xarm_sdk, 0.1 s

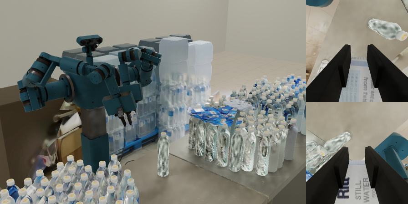R 568 -127 325, 8 32 -95, -71 -64 -28, 23. L 505 -52 328, 28 0 -96, 72 66 21, 22. Base. Camera 1812 -994 984, -72 60 -34, 64 77 0
right.set_servo_cartesian([568.0, -127.2, 324.8, -163.6, 9.8, -45.0])
right.set_gripper_position(268)
left.set_servo_cartesian([505.1, -52.2, 328.1, 167.7, 10.9, 130.2])
left.set_gripper_position(264)
base.move(0.0, 0.0, 0.0)

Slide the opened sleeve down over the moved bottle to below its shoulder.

right.set_servo_cartesian([572.6, -121.0, 325.2, -159.8, 9.8, -45.6])
right.set_gripper_position(257)
left.set_servo_cartesian([510.9, -45.6, 328.4, 164.2, 10.6, 128.0])
left.set_gripper_position(263)
